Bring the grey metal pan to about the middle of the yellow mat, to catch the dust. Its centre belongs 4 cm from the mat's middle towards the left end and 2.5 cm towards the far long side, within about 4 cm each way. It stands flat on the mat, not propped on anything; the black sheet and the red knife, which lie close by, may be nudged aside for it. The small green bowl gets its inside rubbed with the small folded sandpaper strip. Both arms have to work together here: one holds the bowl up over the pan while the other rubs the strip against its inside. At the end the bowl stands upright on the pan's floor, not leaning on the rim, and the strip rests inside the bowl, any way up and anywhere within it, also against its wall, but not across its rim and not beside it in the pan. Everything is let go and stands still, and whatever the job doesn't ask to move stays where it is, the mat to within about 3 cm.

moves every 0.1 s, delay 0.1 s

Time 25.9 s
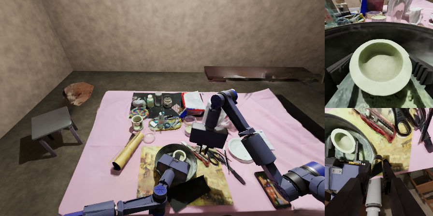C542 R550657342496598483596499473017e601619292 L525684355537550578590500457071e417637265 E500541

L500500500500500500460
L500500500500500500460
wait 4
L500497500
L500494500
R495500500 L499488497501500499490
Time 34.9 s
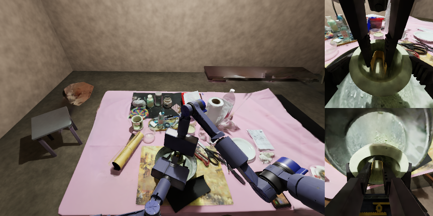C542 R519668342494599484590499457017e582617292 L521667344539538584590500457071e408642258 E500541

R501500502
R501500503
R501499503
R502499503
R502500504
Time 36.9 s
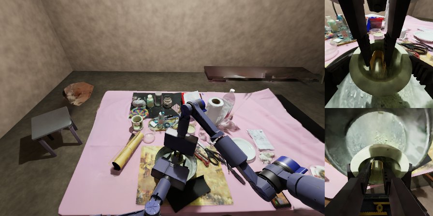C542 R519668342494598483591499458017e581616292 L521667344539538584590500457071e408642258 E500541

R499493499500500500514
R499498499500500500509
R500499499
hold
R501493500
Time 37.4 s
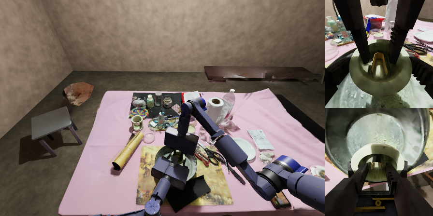C542 R520666342494598483590498457026e582616293 L521667344539537584591500458071e408642258 E500541

R501487501
R508480503501500499500 L501506502498500501490
R516474503503500499500 L501511504497500501490
R531479500506500498500 L501520509495500502490
R543486498508500496500 L501529512493500504490
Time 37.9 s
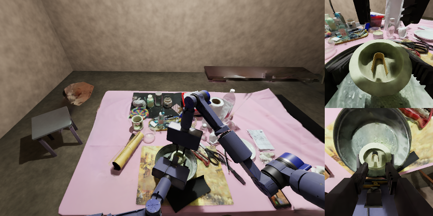C542 R525656344495599488591500458026e586615294 L521670345539541582590500457071e409642259 E500541

R552491496510501495500 L501528511493500503490
R557493495511501495500 L501524509494500502490
R555494495510500495500 L500518505497500502490
R552495495510500495500e551502491 L500512502
R537497496507500496500e541498494 L500508501
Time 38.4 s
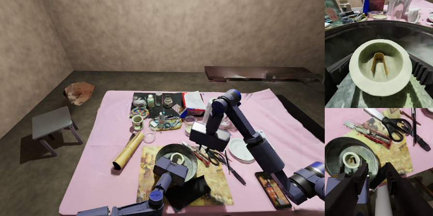C542 R552651342504600507590500457026e607620290 L521683350537550578590500457071e413640262 E500541

R523498498504500497500 L500505500
R511499499 L500502500
R503500499
hold
hold
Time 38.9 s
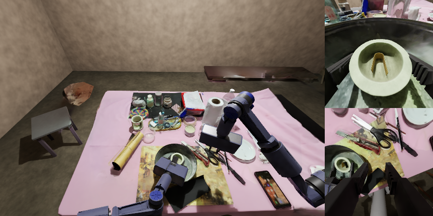C542 R561650341507599513590499457026e618620289 L521684350537550578590500457071e413640262 E500541

hold
L500503500
L500505500
L500504500500500500514
L500501500500500500512
L500501499499500500508
hold
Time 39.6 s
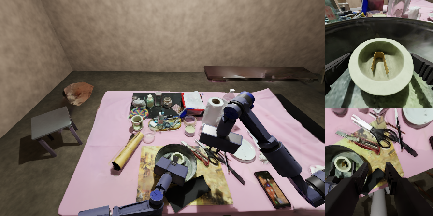C542 R561650341507599513590499457026e618620289 L522685351537550579590500457084e413640262 E500541

hold
hold
L498496497
L497492494
L494486490
L491481486
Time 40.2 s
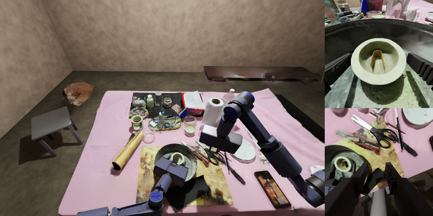C542 R561650341507599513590499457026e618620289 L521682348538550578590500456084e411640261 E500541

L485474487
L479470490
L471466496
L465464502
L466466504e474501497
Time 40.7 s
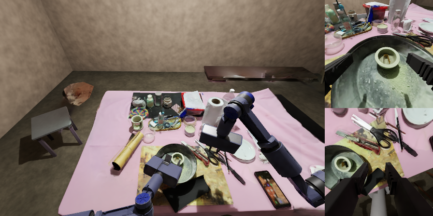C542 R561650341507599513590499457026e618620289 L510667343538550578590500456084e401642260 E500541

L468469504e477501496
L477476504
L485486503
L493493501
hold
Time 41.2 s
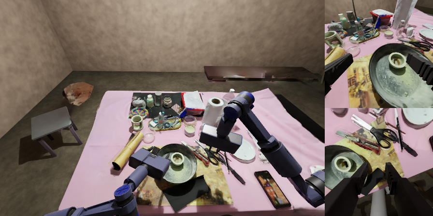C542 R561650341507599513590499457026e618620289 L498654345537550578590500457084e391642260 E500541

hold
hold
hold
hold
hold
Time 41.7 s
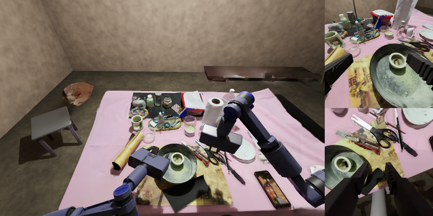C542 R561650341507599513590499457026e618620289 L497654345537550578590500457084e391642260 E500541

hold
hold
hold
hold
hold
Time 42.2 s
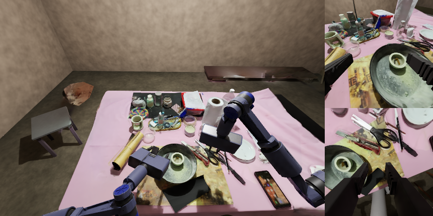C542 R561650341507599513590499457026e618620289 L497654345537550578590500457084e391642260 E500541

hold
hold
hold
hold
hold
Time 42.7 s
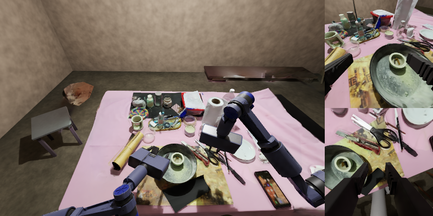C542 R561650341507599513590499457026e618620289 L497654345537550578590500457084e391642260 E500541

done
